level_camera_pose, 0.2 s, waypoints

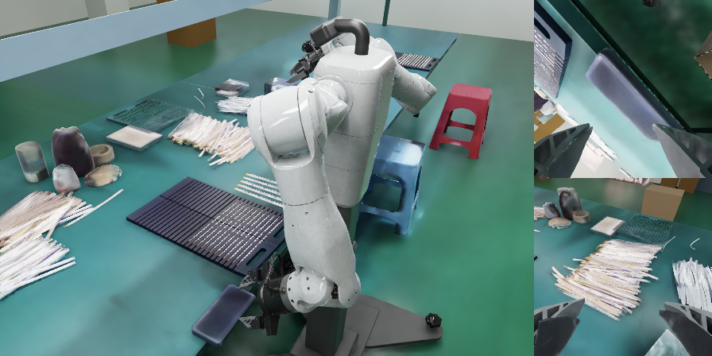R 95 535 1577, -81 57 11, 11 -5 99, 79. L -55 739 643, -67 63 39, 6 57 -82, 60. Camera 803, 0 53 85, 100 0 0
R524634644419557511511495599079 L486685411433563539506557418060

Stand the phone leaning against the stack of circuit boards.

L489686410426555540510567426060
